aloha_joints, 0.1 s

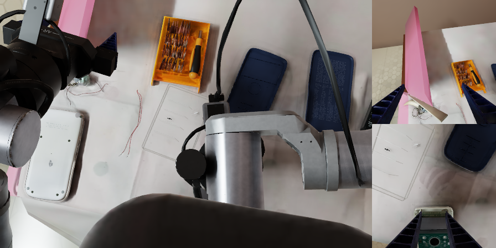R joints -75 -35 86 -114 -54 78 -2, 276 -33 32, 20 5 -98, 24 -97 0, 42. L joints -8 8 8 -137 15 83 93, 441 219 188, 80 -13 -58, -16 -99 0, 103. Camera 127 1 852, 27 4 -96, 16 -99 0
[-0.140, 0.148, 0.134, -2.388, 0.263, 1.442, 1.627, 1.00, -1.304, -0.610, 1.495, -1.991, -0.942, 1.353, -0.041, 0.41]

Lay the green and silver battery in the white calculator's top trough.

[-0.140, 0.148, 0.134, -2.388, 0.263, 1.442, 1.627, 1.00, -1.291, -0.594, 1.509, -1.968, -0.925, 1.346, -0.038, 0.30]
